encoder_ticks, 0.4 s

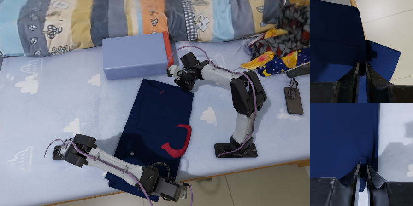R joints 32 111 76 -34 -14 -35, 340 -167 47, 18 39 -90, 93 -35 4, 10. L joints -112 124 98 -48 -4 -13, -162 -14 40, -4 -27 -96, -99 14 0, 9. Camera -209 -21 983, 44 1 -90, -1 -100 -2
2408,3306,2917,1661,1891,1645,10,777,3455,3159,1498,2006,1900,9

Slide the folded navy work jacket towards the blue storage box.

2339,3142,2714,1706,1903,1739,0,773,3354,3026,1513,2049,2047,0
